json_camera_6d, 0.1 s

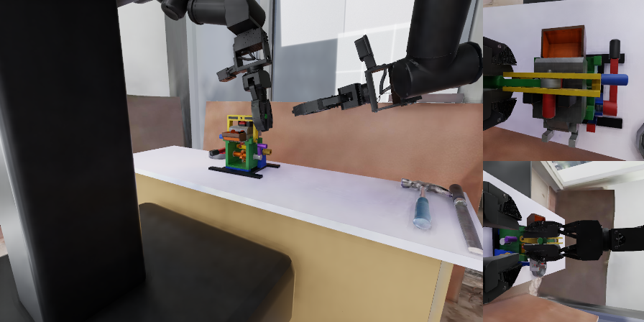R 160 -139 694, -83 14 54, 51 -18 84, 35. L 70 -103 756, 18 98 12, 50 -19 85, 15. Camera 231, 0 -97 -25
{"right": {"position": [0.160, -0.139, 0.694], "rotation": [-0.214, -0.974, -0.080, 0.511, -0.181, 0.840], "gripper": 0.035}, "left": {"position": [0.070, -0.103, 0.756], "rotation": [-0.851, 0.089, 0.518, 0.496, -0.193, 0.847], "gripper": 0.015}}

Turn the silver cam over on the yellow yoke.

{"right": {"position": [0.160, -0.139, 0.694], "rotation": [-0.213, -0.974, -0.080, 0.510, -0.181, 0.841], "gripper": 0.036}, "left": {"position": [0.067, -0.098, 0.757], "rotation": [-0.852, 0.080, 0.517, 0.496, -0.192, 0.847], "gripper": 0.009}}
